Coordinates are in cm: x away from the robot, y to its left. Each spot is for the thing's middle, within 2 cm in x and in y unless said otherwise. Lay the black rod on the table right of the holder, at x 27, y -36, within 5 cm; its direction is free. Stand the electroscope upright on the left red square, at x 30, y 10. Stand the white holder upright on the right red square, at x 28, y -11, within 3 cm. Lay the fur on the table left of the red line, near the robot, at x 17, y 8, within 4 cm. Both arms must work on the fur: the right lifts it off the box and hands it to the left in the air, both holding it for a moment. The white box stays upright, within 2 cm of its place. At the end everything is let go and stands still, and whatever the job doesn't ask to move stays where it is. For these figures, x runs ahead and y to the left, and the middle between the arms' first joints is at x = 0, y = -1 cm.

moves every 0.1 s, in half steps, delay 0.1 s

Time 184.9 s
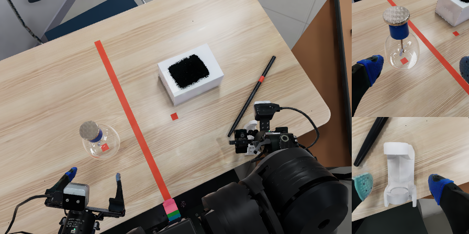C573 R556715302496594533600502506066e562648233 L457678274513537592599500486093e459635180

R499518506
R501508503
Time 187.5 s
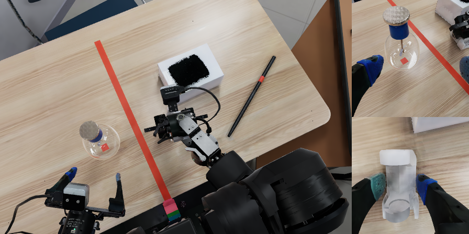C573 R500718314491595531597502524036e540658257 L457678274513537592599500486093e459635180

hold
hold
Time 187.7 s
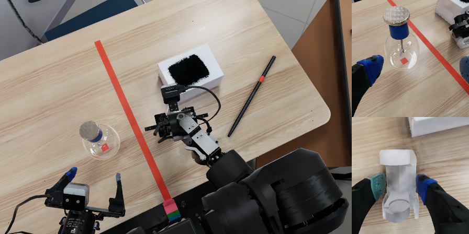C573 R501718315491594532597502523036e540658258 L457678274513537592599500486093e459635180

hold
hold
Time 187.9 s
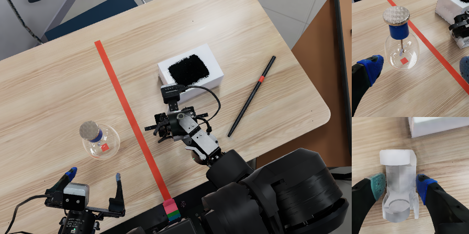C573 R501718315491594532597502523036e540658258 L457678274513537592599500486093e459635180

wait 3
R501486498500500500519
R501472498500500500519
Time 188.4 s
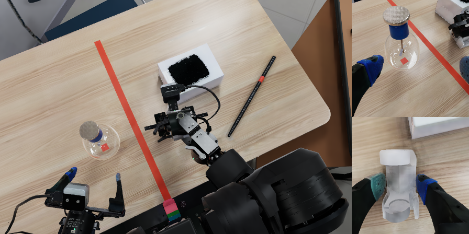C573 R500718315491595531597502523037e540658258 L457678274513537592599500486093e459635180

R498436504502498501516
R499410506
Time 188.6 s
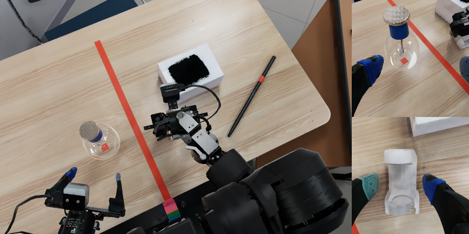C573 R500715314491595530597502523053e541658258 L457678274513537592599500486093e459635180

R496388518504488502500
R494380523504476502500
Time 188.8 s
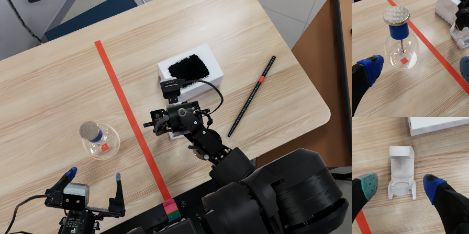C573 R501706314491596528597502525054e542658259 L457678274513537592599500486093e459635180

R490402573506472501500
R489432605504472502500
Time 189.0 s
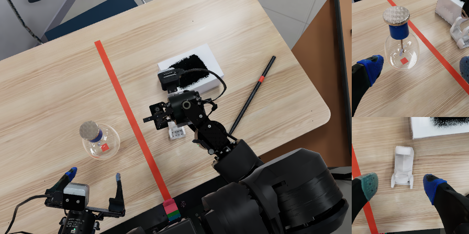C573 R500696317488596526594502534054e543657265 L457678274513537592599500486093e459635180

R494464623500476500500e493460616
R497482624500478496500e482452604
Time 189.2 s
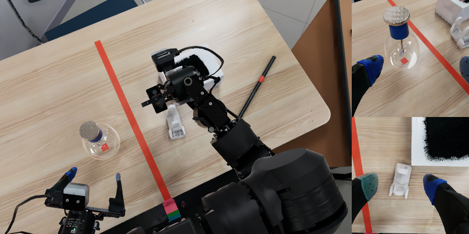C573 R499691327484596525590503544054e542654275 L457678274513537592599500486093e459635180

R496492593500486496500
R495494562499490497500
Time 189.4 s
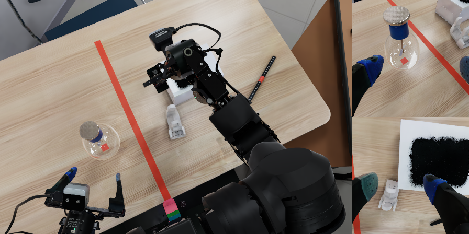C573 R498689339484596524587502550054e540650285 L457678274513537592599500486093e459635180

R497496530500494500500
R498498508
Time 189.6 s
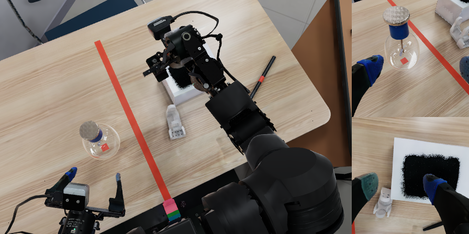C573 R498689344484596523585502552054e538647289 L457678274513537592599500486093e459635180

R497496501
R497496501
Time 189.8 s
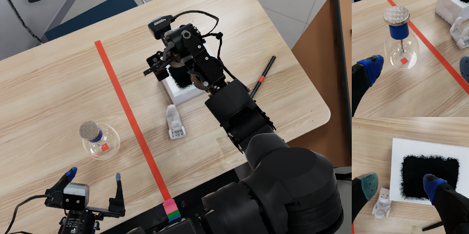C573 R498689344484596522585502552054e538647289 L457678274513537592599500486093e459635180

R497496501
R498494504
R498494504
R499496502
R499496502
R499496502
R499496502
R499496502
hold
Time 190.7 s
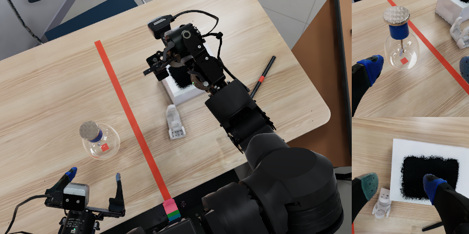C573 R498689344484596523585502553054e538647289 L457678274513537592599500486093e459635180

hold
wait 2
R500516504500502500481
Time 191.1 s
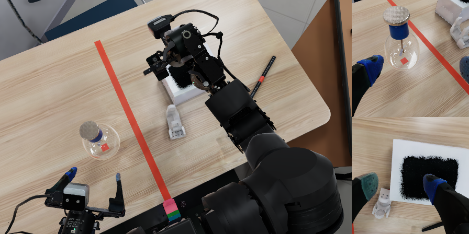C573 R498689344484596523585502553054e538647289 L457678274513537592599500486093e459635180

R501534512500506500481
R504552511498508499489
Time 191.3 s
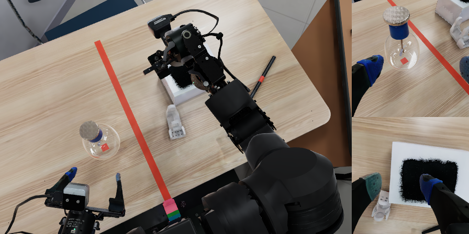C573 R498690346484596524586501552041e538647289 L457678274513537592599500486093e459635180

R504556511498506499500
R498540504
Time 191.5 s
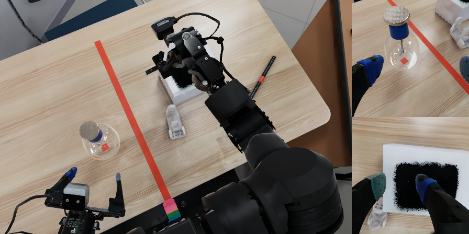C573 R499696347484596525587501549035e538647289 L457678274513537592599500486093e459635180

R500524500
R498510499
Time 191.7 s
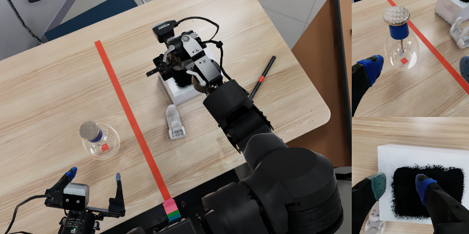C573 R499699348485596524587502549035e537647289 L457678274513537592599500486093e459635180

R499506497
R499504497
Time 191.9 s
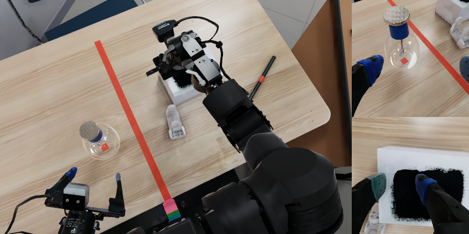C573 R499699348484596525587502548035e537647289 L457678274513537592599500486093e459635180

R499504497
R500506496
R500506496
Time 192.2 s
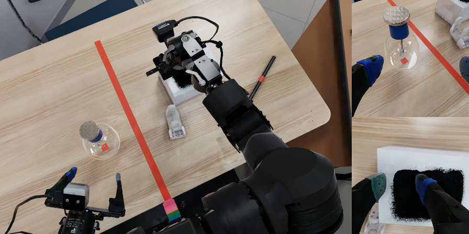C573 R499699348484596525587502549035e537647289 L457678274513537592599500486093e459635180

R499504497
R499502497
R499502497
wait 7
R498502499498500499466 L500500500500500500463
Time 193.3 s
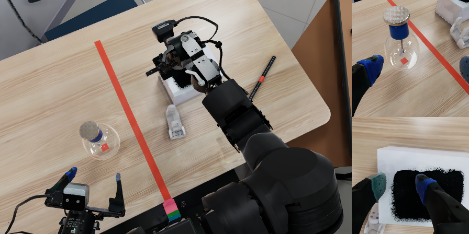C573 R499699348485596525587501549035e536647289 L457678274513537592599500486093e459635180

R498502499498500499466 L500500500500500500463
R499502497500500500480 L500500500500500500477
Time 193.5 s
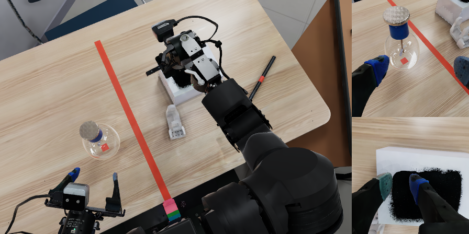C573 R499699348485596525587501549015e536647289 L457678274513537592599500486070e459635180

R503500499500502500492 L500500500500500500495
R503502499500500500492
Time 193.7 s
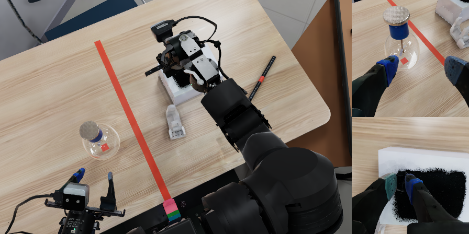C573 R499699348485596525587501549010e536647289 L457678274513537592599500486057e459635180

R503502499500500500492
hold
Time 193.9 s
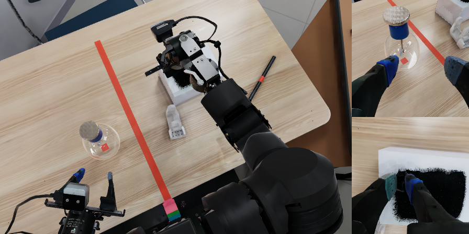C573 R499699348485596525587501549009e536647289 L457678274513537592599500486056e459635180

R501490498499500506492 L505500503
R499480497501500512492 L511498505502500496500
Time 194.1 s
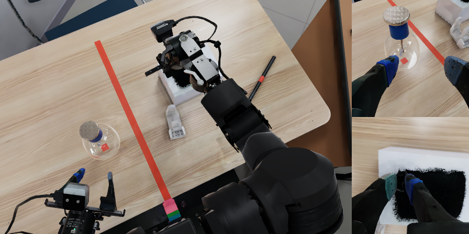C573 R498699348484596525587501549009e536647289 L457678274513537592599500486056e459635180

R492454489504500529492 L524494511502498492500
R491432487507500541492 L532492517503496488500
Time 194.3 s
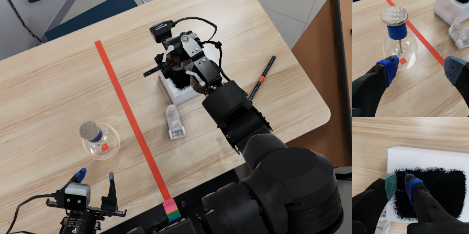C573 R496697346478594524586508550009e537648288 L459678274513538592599499486056e459636180

R486414469511500552492 L542486524505494485500
R479408450511498558492 L549486527506492483500
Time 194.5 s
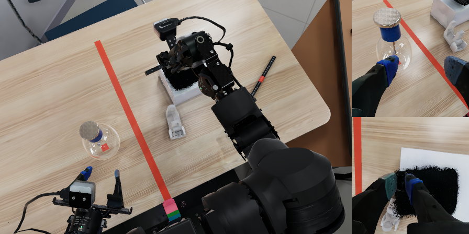C573 R494690344462589526584521550009e541650284 L462678276514536592599495487056e461637180

R477418430511496562492 L557484529507492481500
R480426425512498561492 L559484530507492481500
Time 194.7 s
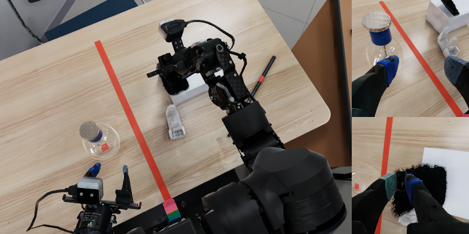C573 R491681338444578528577537552009e545654277 L468677278513535593599489490056e465639181

R483448417511500558492 L558482531507492481500
R479460413510498560492e530508388 L556482531507492481500
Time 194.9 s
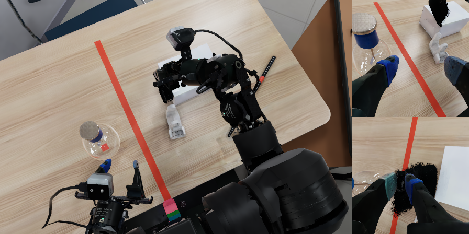C573 R489674330428563530567551554009e549656267 L473676280513532594598483492056e469641182

R485480409508498554492e532496389 L545484526505494485500
R489488411506498549492 L538488522504494486500
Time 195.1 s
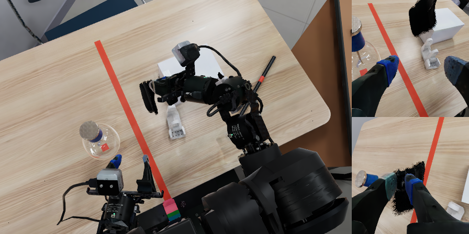C573 R486670321416545531554562557009e551657256 L479674283513530594597477494056e472642184

R492492432503500537492 L526492516504496491500
R496496456502502525492 L518494513503498493500
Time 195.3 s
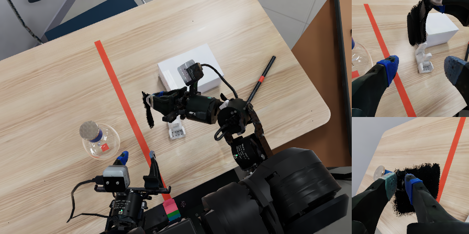C573 R484670312410530530543569559009e553656247 L482673284513529595596473495056e475643185

R499494482503502512492e519492487 L506498507
R500498496e521496503 L502498505
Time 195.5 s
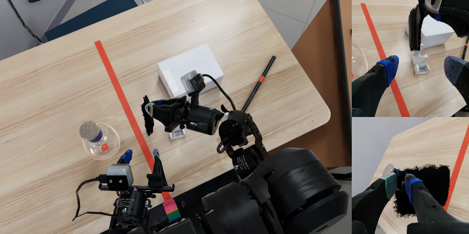C573 R484668309408522531537571559009e553655242 L484673285513528595596471495056e476643185

hold
hold
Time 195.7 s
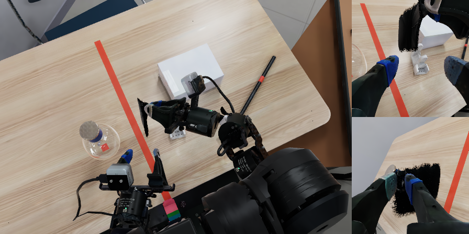C573 R483668309408521532537572559009e555654242 L484673285513528595596471496056e476644185

R504498502
R504498502
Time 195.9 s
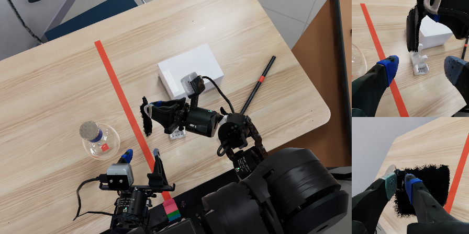C573 R483668309408521532537572559009e555654242 L484673285513528595596471496056e476644185

hold
hold
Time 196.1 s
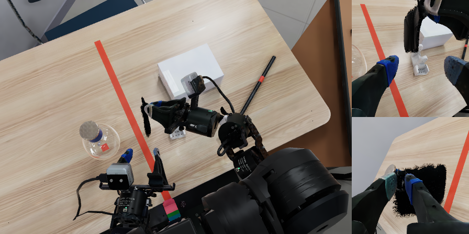C573 R483668309408522532537572559009e555654242 L484673286513527595596471496056e476644185

hold
hold
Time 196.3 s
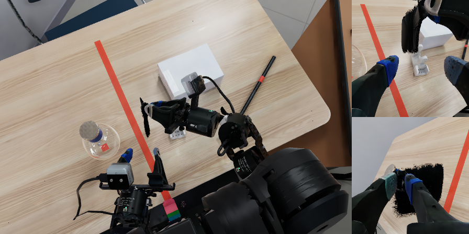C573 R484669309408522532537572559009e555654242 L484673286513527595596471496056e476644186

hold
hold
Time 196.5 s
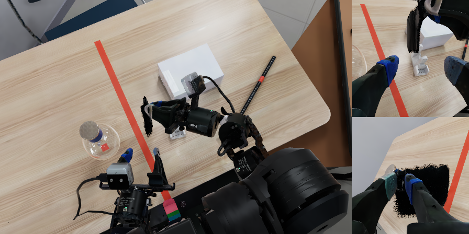C573 R484668309408522532537572559009e555654242 L484673286513527595596471496056e476644186

hold
hold
